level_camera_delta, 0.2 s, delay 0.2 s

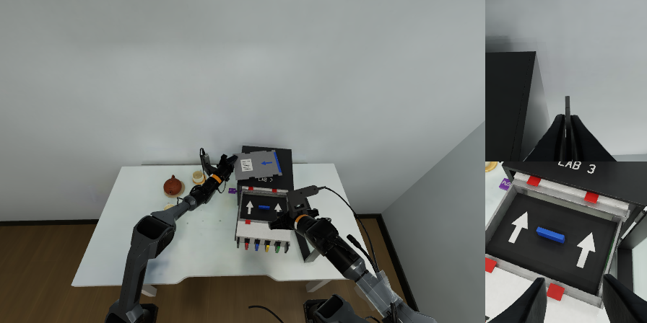R 149 678 333, -20 76 62, 96 2 29, 41. L -31 726 624, 55 -1 84, -1 -100 0, 3. Camera 945, 1 77 64, 100 -1 0

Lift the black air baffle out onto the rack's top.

R469522520493526498526 L497522515499496502497
